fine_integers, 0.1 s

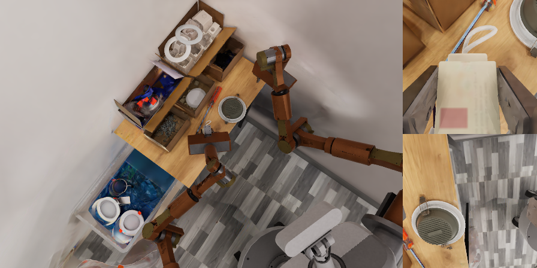R 564 -305 153, -1 -1 -100, -97 -25 1, 84. L 564 -11 83, 54 -29 -79, -47 -88 0, 32. Camera 317 171 1295, 20 -13 -97, -56 -83 -1
56408,-30458,15260,24748,-19223,-16,8400,56353,-1127,8310,27472,-6914,9337,3248

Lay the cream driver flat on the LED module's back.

56402,-30457,15257,24748,-19222,-20,8400,57800,-7127,8852,26813,-8278,9094,0
